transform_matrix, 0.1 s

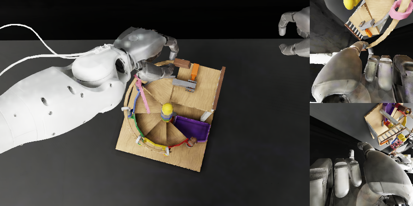R 583 -268 250, 1 26 -97, -100 5 0, 23, tips -48 -78 195, -44 -108 195, -26 -77 96, -8 -80 90, 10 -86 79. L 514 -5 270, -5 -55 -83, 100 -8 -1, 6, tips -42 88 188, -41 100 188, -25 79 99, -6 81 93, 14 87 84. Camera 260 33 1030, 20 0 -98, 2 -100 0
right matrix: -0.053 -0.999 0.014 0.583 -0.965 0.055 0.256 -0.268 -0.257 0.000 -0.966 0.250; gripper: 0.023; thumb: -0.048 -0.078 0.195; index: -0.044 -0.108 0.195; middle: -0.026 -0.077 0.096; ring: -0.008 -0.080 0.090; little: 0.010 -0.086 0.079
left matrix: 0.059 0.997 -0.048 0.514 0.830 -0.076 -0.553 -0.005 -0.555 -0.007 -0.832 0.270; gripper: 0.006; thumb: -0.042 0.088 0.188; index: -0.041 0.100 0.188; middle: -0.025 0.079 0.099; ring: -0.006 0.081 0.093; little: 0.014 0.087 0.084

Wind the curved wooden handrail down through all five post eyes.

right matrix: -0.052 -0.999 0.016 0.583 -0.965 0.054 0.257 -0.268 -0.257 -0.002 -0.966 0.250; gripper: 0.026
left matrix: 0.030 0.999 -0.029 0.515 0.831 -0.041 -0.554 -0.002 -0.555 -0.008 -0.832 0.269; gripper: 0.000
